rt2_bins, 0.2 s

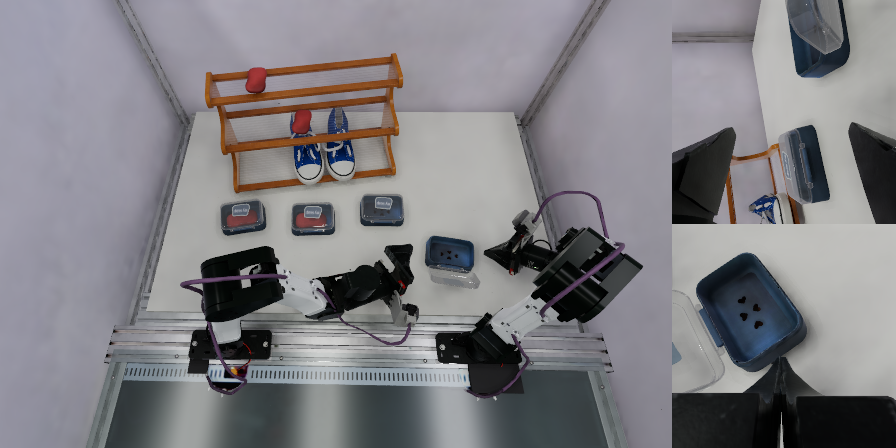R 233 -352 65, 56 73 -40, 73 -66 -17, 0. L 186 -125 96, 41 -86 -28, -32 15 -94, 94. Camera -163 29 960, 47 2 -88, 2 -100 -1

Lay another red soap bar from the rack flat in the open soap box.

0 128 128 128 128 128 128 255 136 136 135 113 131 140 0
